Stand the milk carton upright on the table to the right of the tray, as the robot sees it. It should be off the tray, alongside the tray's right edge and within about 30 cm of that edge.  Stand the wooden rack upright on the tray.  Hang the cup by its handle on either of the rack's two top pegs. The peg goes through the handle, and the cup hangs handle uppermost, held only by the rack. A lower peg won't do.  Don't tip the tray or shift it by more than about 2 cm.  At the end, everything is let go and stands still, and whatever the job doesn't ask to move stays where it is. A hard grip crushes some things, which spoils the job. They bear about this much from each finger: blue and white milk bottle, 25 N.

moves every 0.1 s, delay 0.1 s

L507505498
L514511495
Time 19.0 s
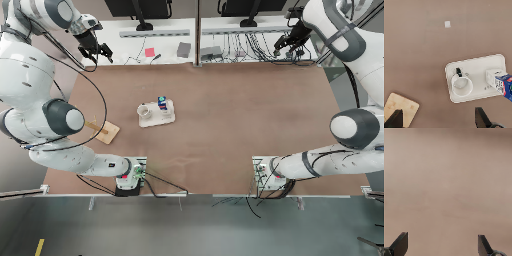C571 R623647408495600506598504518085e638598287 L373653402503599490600498503086e378602292

L525519492501499500500
L534524488502497501500
L539526483503497501500
L540525479503497501500
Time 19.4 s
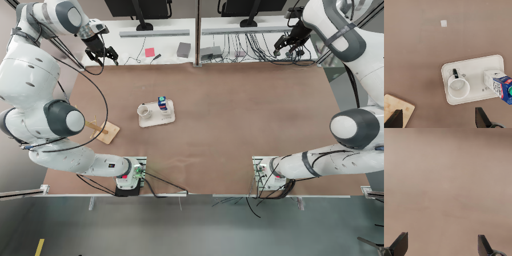C571 R623647408495600506598504518085e638598287 L380659402503599490600498504086e379602291

L538524476503497501500
L535524475503497501500
L524517479503497501500
L524517480503497501500
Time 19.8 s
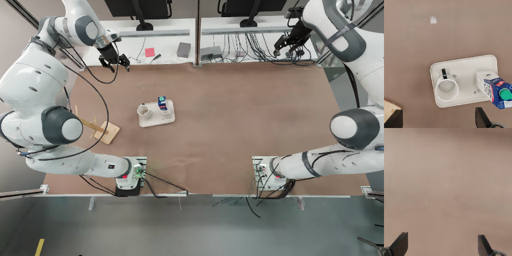C571 R623647408495600506598504518085e638598287 L394669398502600491600498506086e381600285

L526518481503497501500
L531521481503497501500
L525516483503498501500
L527517483503498501500
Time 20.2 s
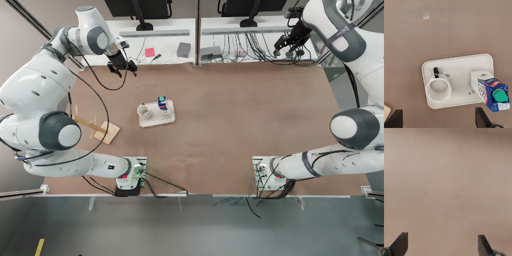C571 R623647408495600506598504518085e638598287 L401675395502600492600499508086e382599282

L527518483503497501500
L531521482504497501500
L524516484503498501500
L525516483503498501500
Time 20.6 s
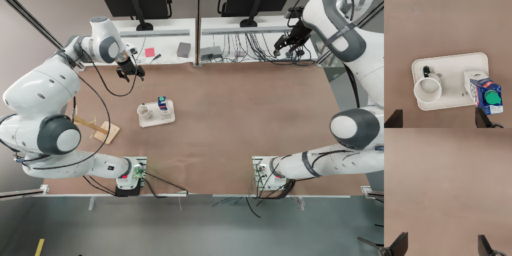C571 R623647408495600506598504518085e638598287 L410682392501600493600499509086e383599280

L526517483503497501500
L531520483504497501500
L524514485503497500500
L525515484503497500500
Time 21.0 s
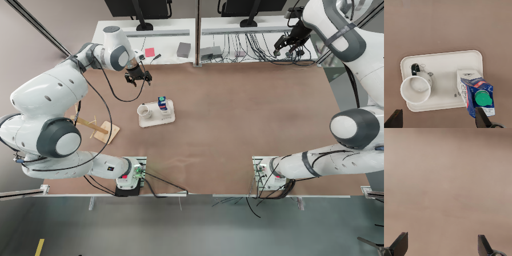C571 R623647408495600506598504518085e638598287 L419689388501600494599500511086e384598279

L526516484503497500500
L531520483504497500500
L525515485503498500500
L524515486503498501500
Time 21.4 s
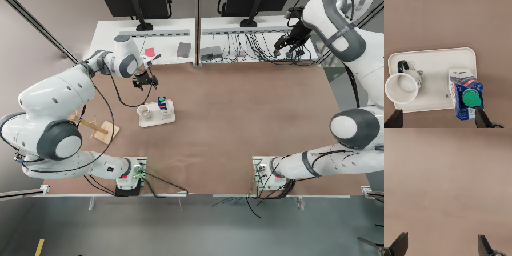C571 R623647408495600506598504518085e638598287 L428696385501600496599500513086e385598279

L521513488503497501500
L520513490503497501500
L518512492503498501500
L515511494
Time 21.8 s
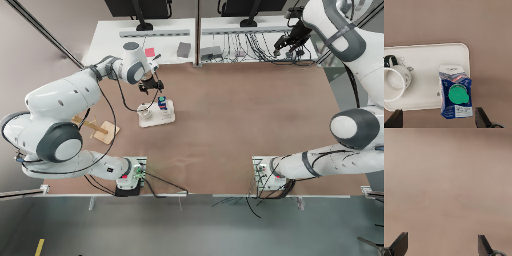C571 R623647408495600506598504518085e638598287 L436701381501600497599500514086e387598278

L511508497
L509507498
L508507500
L508507500
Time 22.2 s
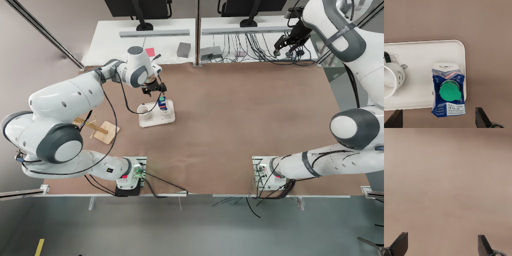C571 R623647408495600506598504518085e638598287 L439703379501600498599499515086e387599278

L508507500502498501500
L508507500
L507506500
L505504501
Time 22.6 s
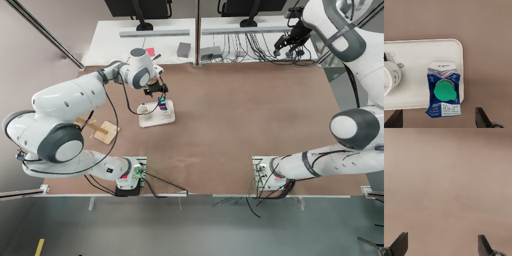C571 R623647408495600506598504518085e638598287 L441705379501600498599499516086e388599279

L503502501
L501501502
L501501502
L500501502
L500501502
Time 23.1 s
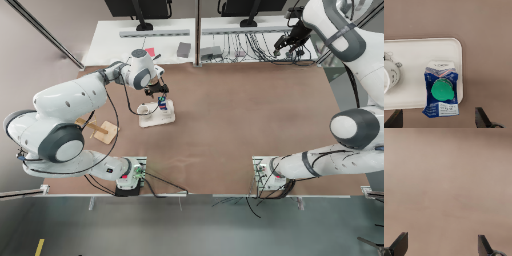C571 R623647408495600506598504518085e638598287 L442706378501600498599499516086e388599279

hold
hold
hold
hold
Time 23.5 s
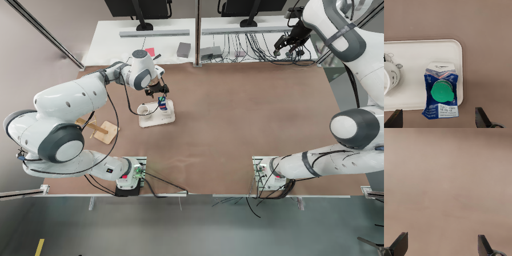C571 R623647408495600506598504518085e638598287 L442706379500600499599500516086e388599279

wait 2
L500505502500503500500
L500511503500505500500
L500522504500507500500
L501531503499508500500
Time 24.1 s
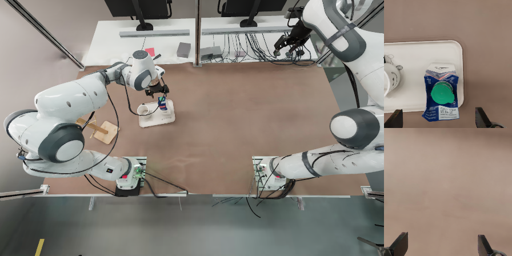C571 R623647408495600506598504518085e638598287 L442707379500600500599500515086e388599280

L501535502499506500500
L501536502499505500500
L501531501499504500500
L500526501500503499500
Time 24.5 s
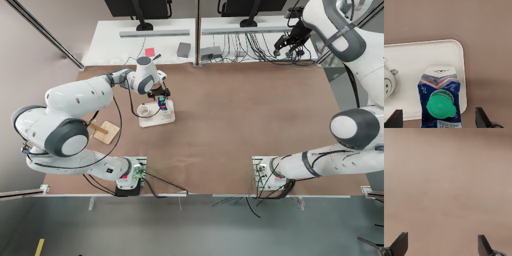C571 R623647408495600506598504518085e638598287 L442717380499600500599501511086e390600284

L500515501500503499473
L499507500500502500473
L499500500500502500474
L499498501500502500489
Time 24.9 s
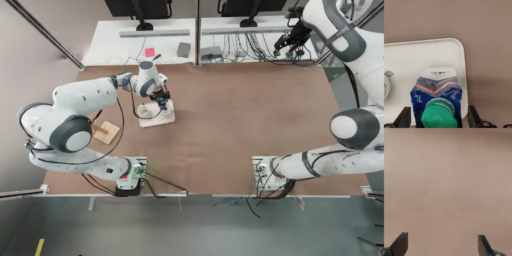C571 R623647408495600506598504518085e638598287 L442723380500600500599500511059e391601287

L499498500
L499498500
L499498500
L499498500
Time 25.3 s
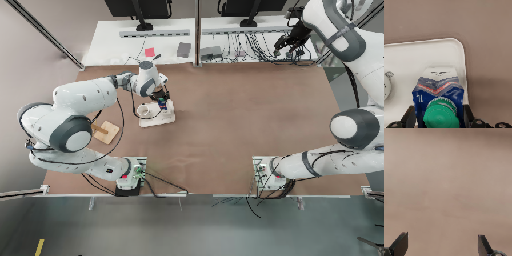C571 R623647408495600506598504518085e638598287 L442723380499600500599501510059e391601287

L499498500
L499498500
L499498500
L499493500
